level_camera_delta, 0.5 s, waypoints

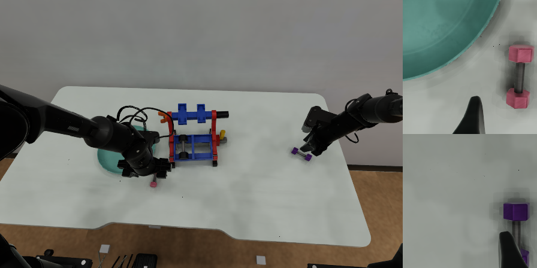R 346 588 374, -23 96 16, 54 -1 84, 34. L -154 594 274, 0 99 12, 100 0 -6, 72. Camera 658, 0 82 58, 100 0 0

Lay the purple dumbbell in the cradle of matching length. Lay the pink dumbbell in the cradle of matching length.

R511507492497500500501 L502500501501500499499
